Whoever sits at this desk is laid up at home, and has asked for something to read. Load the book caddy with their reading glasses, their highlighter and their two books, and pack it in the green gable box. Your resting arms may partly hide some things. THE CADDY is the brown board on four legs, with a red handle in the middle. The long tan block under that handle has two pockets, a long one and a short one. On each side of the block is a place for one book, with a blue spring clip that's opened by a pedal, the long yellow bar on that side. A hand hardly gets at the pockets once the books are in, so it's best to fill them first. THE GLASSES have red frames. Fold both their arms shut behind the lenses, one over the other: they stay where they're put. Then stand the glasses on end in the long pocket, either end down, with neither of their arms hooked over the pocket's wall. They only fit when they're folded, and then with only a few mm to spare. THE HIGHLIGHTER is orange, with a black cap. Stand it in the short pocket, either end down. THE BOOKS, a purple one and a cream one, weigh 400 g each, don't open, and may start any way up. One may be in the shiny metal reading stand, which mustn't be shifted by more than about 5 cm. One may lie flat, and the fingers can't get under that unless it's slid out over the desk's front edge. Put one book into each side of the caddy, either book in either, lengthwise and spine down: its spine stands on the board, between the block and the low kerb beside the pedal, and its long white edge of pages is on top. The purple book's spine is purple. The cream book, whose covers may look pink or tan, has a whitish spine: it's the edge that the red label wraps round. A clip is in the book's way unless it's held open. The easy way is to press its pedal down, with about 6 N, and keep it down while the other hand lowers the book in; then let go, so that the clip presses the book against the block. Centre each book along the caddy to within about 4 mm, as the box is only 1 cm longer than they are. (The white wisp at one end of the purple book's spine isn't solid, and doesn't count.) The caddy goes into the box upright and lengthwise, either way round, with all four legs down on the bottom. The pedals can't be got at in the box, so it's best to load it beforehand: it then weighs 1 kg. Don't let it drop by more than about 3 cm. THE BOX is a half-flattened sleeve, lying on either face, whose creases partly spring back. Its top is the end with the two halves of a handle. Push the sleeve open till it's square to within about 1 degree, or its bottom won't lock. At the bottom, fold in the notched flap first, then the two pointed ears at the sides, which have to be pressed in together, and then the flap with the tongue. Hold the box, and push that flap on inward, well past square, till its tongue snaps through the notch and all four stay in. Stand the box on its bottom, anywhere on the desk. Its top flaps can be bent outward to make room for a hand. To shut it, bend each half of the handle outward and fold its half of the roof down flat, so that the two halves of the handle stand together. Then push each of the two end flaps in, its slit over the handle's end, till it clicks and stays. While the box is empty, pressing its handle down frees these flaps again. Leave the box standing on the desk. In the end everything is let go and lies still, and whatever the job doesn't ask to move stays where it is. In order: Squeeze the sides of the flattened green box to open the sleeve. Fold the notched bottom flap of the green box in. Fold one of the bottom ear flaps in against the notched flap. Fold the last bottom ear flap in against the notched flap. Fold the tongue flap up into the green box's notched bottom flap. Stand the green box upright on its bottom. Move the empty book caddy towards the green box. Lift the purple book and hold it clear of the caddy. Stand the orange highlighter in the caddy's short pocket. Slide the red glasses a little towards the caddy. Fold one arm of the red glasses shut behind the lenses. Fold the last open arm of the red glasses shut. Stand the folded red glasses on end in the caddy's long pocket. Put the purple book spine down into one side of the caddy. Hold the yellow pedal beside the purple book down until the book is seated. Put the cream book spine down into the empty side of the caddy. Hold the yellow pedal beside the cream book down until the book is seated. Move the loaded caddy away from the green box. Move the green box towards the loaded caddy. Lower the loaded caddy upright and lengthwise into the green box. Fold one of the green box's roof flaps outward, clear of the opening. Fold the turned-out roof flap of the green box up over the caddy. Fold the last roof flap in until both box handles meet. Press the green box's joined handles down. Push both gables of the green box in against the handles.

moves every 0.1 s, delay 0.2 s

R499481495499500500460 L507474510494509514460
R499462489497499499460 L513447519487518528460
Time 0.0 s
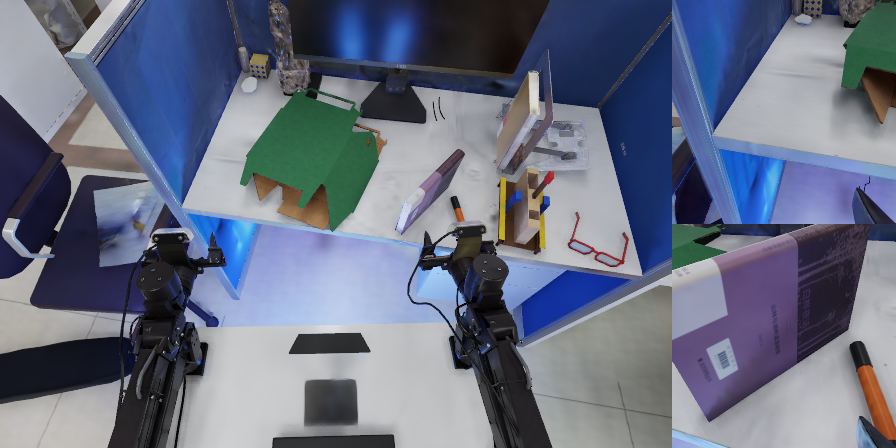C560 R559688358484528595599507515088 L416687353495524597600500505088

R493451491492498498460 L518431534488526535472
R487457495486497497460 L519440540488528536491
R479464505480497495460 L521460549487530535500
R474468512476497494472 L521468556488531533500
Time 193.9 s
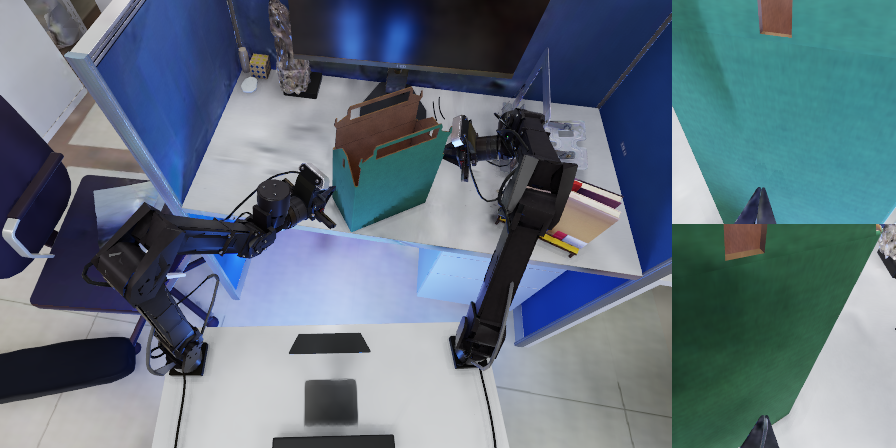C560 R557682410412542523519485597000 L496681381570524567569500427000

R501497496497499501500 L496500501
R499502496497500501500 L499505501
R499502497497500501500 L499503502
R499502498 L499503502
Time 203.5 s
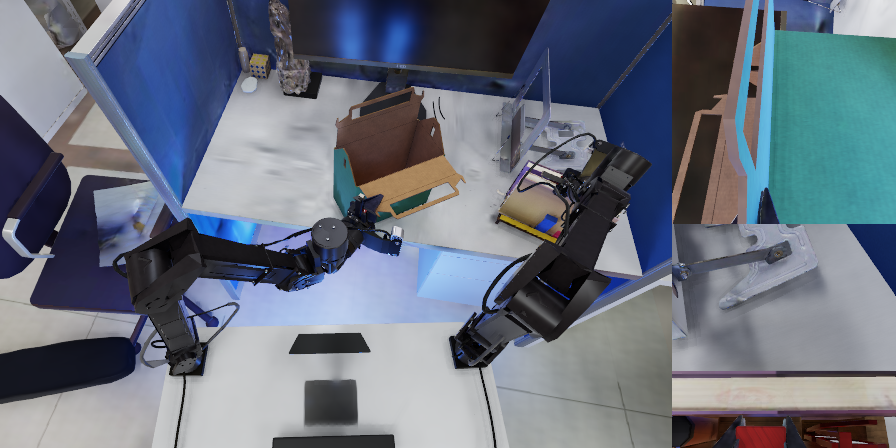C560 R631670378537567564586500450020 L521663365558504581502600494005

L499495502497499497500
L499499502
L499499502
L499498502
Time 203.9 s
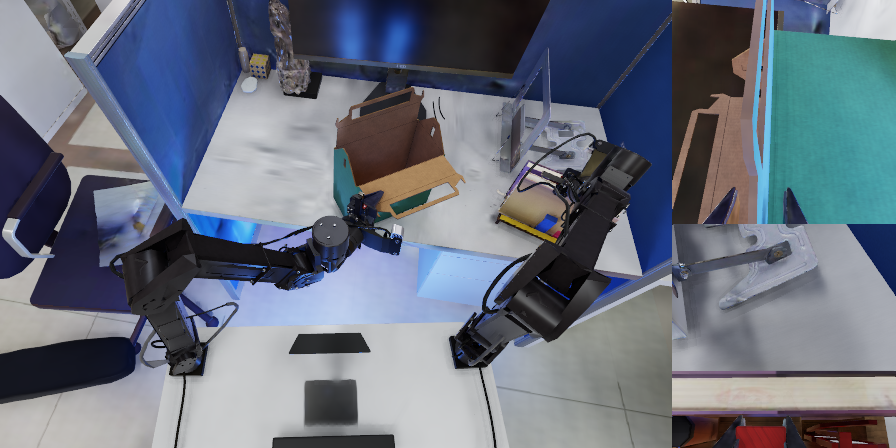C560 R631670378537567564586500450020 L521663365558506581503600491023

L499498502
L499498502
L499498502
L499498502
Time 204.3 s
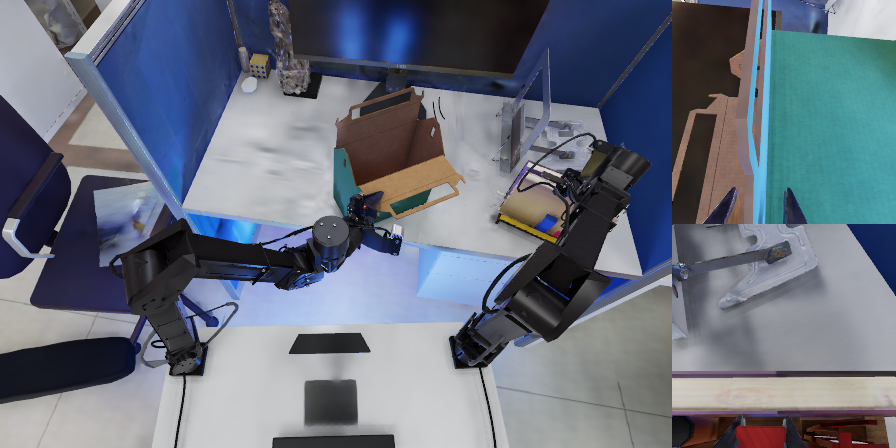C560 R631670378537567564586500450020 L521663365558506581503599490023

hold
hold
hold
hold
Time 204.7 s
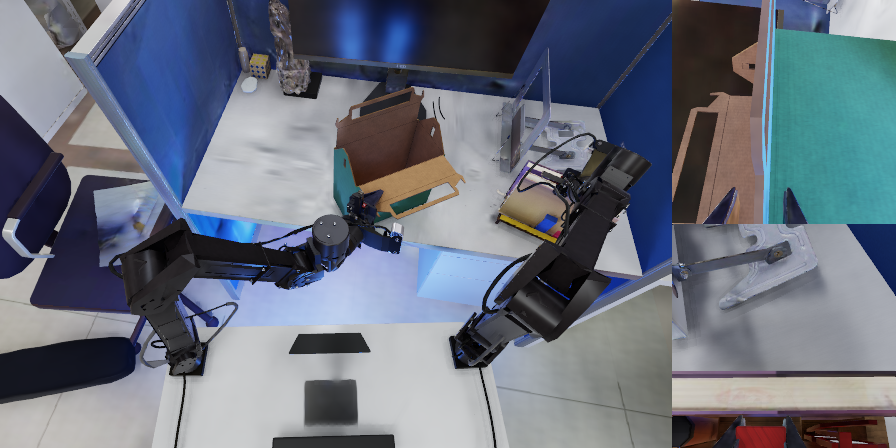C560 R631670378537567564586500450020 L520662365558506581504599490023

R501473503504499497490
R503446506507498494490
R500422505511497490490
R501400506517496484490
R496398497517496483490
R490406488514496486490
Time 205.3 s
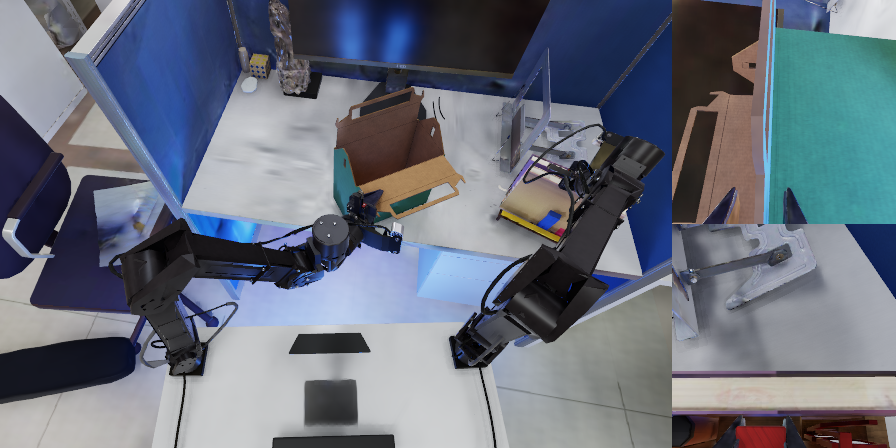C560 R630660376537567564586502449020 L520662365558506581505599490023

R484417480510496488490
R481422479508496489490
R477422486508493489490
R473420493510491488490
